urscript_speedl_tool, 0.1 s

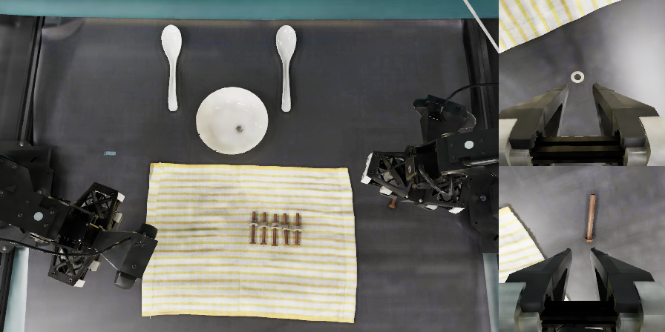R 246 732 160, -1 100 0, 94 1 -34, 17. L -254 762 85, 1 100 -1, -36 -1 -93, 24. Camera 797, -1 96 27, 100 1 0

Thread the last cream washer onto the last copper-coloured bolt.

speedl(in_tool([0.009, 0.014, 0.031, 0.01, 0.00, 0.07]), a=5) # right
rq_move(180) # right
speedl(in_tool([0.000, 0.000, 0.000, 0.00, 0.00, 0.00]), a=5) # left
rq_move(150) # left
